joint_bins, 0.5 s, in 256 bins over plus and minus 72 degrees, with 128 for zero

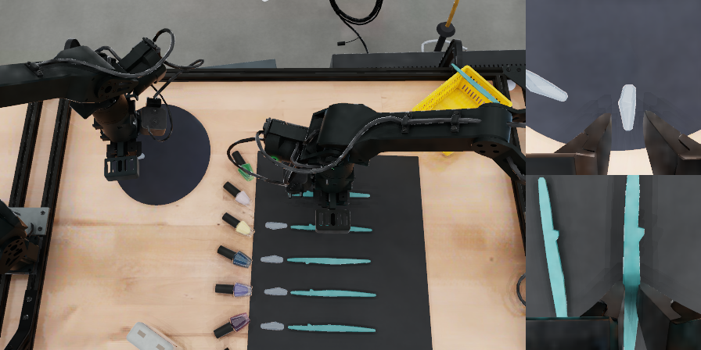R joints -15 123 91 -59 0 -14, 109 -80 36, 0 -4 -100, 100 -2 0, 6. L joints 49 97 54 -49 0 43, 196 280 37, -2 1 -100, -99 -10 2, 18. Camera -192 23 887, 37 2 -93, 1 -100 -2

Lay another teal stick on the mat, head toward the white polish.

128 130 125 133 128 128 6 128 130 124 134 128 127 57
